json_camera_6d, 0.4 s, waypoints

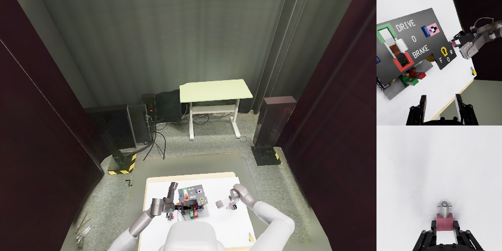R 334 621 1297, 3 70 72, -29 -68 67, 27. L 0 535 1093, 69 34 64, 72 -25 -65, 52. Camera 1386, -3 -71 -71
{"right": {"position": [0.334, 0.621, 1.297], "rotation": [-0.957, 0.230, -0.177, -0.288, -0.681, 0.673], "gripper": 0.027}, "left": {"position": [0.000, 0.535, 1.093], "rotation": [0.059, -0.908, 0.415, 0.718, -0.250, -0.649], "gripper": 0.052}}

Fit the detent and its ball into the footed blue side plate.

{"right": {"position": [0.333, 0.603, 1.278], "rotation": [-0.957, 0.230, -0.177, -0.287, -0.679, 0.675], "gripper": 0.000}, "left": {"position": [0.004, 0.497, 1.100], "rotation": [0.010, -0.936, 0.352, 0.755, -0.224, -0.617], "gripper": 0.039}}
